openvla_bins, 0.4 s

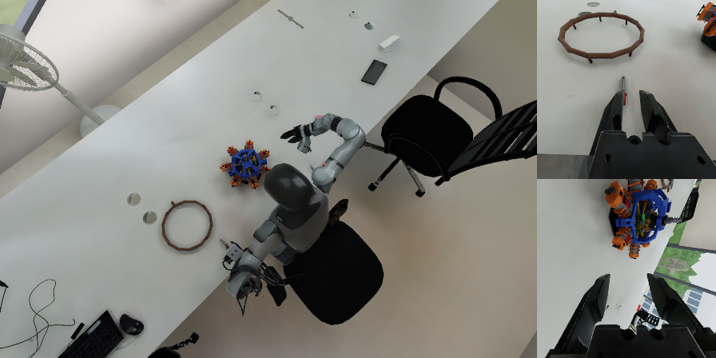R 78 -177 1193, -77 23 59, -64 -21 -74, 51. L -166 286 1165, -60 -43 67, 70 -69 18, 21. Camera 1235, -1 -30 -95

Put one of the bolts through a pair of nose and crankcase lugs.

128 129 128 127 128 128 160 131 137 129 129 121 122 68
